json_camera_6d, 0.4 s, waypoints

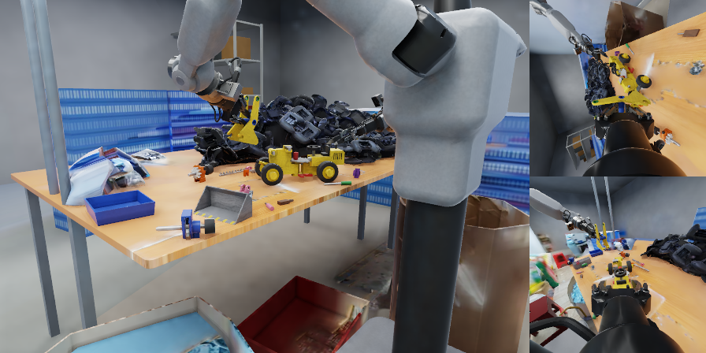R 244 -120 1224, -90 43 -12, -18 -10 98, 72. L -52 -172 1068, 40 27 88, -37 92 -11, 18. Camera 295, 0 -97 -23
{"right": {"position": [0.244, -0.120, 1.224], "rotation": [-0.403, -0.899, -0.170, -0.183, -0.102, 0.978], "gripper": 0.072}, "left": {"position": [-0.052, -0.172, 1.068], "rotation": [0.841, 0.277, -0.466, -0.367, 0.923, -0.113], "gripper": 0.018}}

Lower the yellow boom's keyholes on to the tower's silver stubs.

{"right": {"position": [0.174, -0.188, 1.220], "rotation": [-0.280, -0.959, -0.044, -0.452, 0.092, 0.887], "gripper": 0.072}, "left": {"position": [-0.016, -0.215, 1.093], "rotation": [0.919, -0.019, -0.393, 0.035, 0.999, 0.032], "gripper": 0.000}}
